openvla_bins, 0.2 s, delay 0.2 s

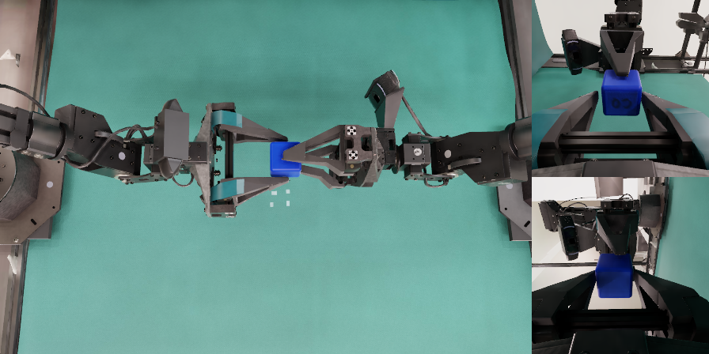R 35 -22 627, -100 1 0, 0 23 97, 39. L 19 -24 631, 100 -1 0, 1 97 -23, 49. Camera 792, -1 -22 -97

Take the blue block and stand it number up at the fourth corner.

128 127 128 129 128 128 0 128 128 128 129 128 127 0
